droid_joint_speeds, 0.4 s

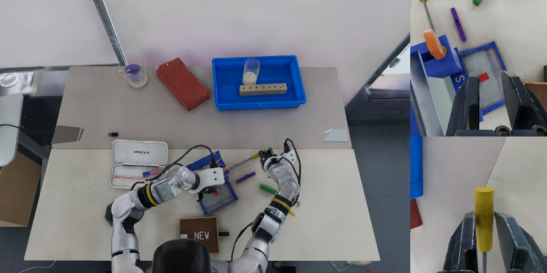R joints -47 -31 -41 45 82 56 -44, 404 -277 47, 69 14 -71, -66 -28 -70, 16. L joints -84 22 -47 -1 -45 75 -38, 269 -95 145, 4 -62 -79, -100 -5 -1, 19. Camera 36 -45 1039, 42 -3 -91, -7 -100 0

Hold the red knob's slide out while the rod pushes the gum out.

[0.00, 0.00, 0.00, 0.00, 0.00, 0.00, 0.00, 1.00, 0.03, -0.13, 0.01, 0.05, 0.00, 0.01, 0.09, 0.77]
